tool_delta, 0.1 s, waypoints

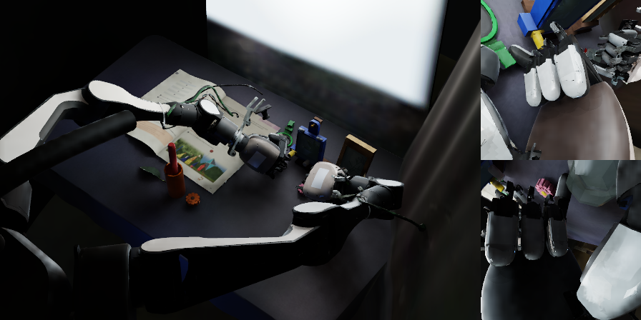R 224 1101 717, -6 99 -14, 72 -6 -69, 52, tips 20 107 76, 23 30 84, 9 71 10, 26 66 -2, 39 65 -17. L 100 1100 906, 24 85 46, 72 16 -67, 14, tips 37 -83 74, 36 -39 78, 25 -66 19, 40 -65 2, 52 -63 -12. Camera 1119, 0 79 62, 100 0 0

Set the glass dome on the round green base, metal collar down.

R500500500500500500452l500500500 L500500500500500500486t500500500
